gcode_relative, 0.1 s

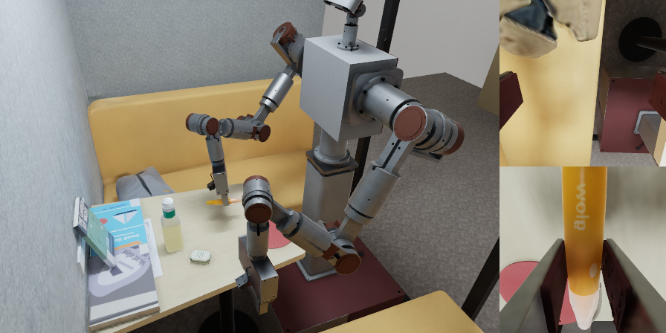R 426 -10 86, -9 15 -98, -22 -97 -12, 21. L 473 435 117, 1 1 -100, 4 -100 -1, 84. Camera 698 1011 958, -28 -78 -56, -94 34 0

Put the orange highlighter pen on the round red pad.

T1 G91 G1 X-20.5 Y17.7 Z1.3 A1.0 B-0.1 C-0.2 S6.8
